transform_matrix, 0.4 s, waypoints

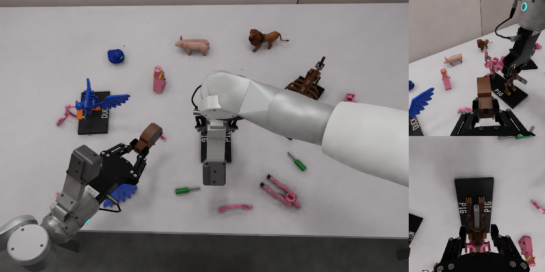R 506 -33 99, 20 0 -98, 3 100 1, 39. L 441 125 161, 78 -58 -26, -60 -80 0, 21. Camera 156 -5 848, 41 0 -91, -3 -100 -1
right matrix: -0.980 0.032 0.198 0.506 0.032 0.999 0.000 -0.033 -0.198 0.007 -0.980 0.099; gripper: 0.039
left matrix: 0.205 -0.598 0.775 0.441 -0.157 -0.802 -0.577 0.125 0.966 -0.004 -0.258 0.161; gripper: 0.021

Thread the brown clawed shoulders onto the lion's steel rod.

right matrix: -0.979 0.030 0.201 0.509 0.029 1.000 -0.009 -0.035 -0.201 -0.003 -0.980 0.089
left matrix: 0.205 -0.598 0.775 0.440 -0.157 -0.801 -0.577 0.125 0.966 -0.003 -0.259 0.161; gripper: 0.000
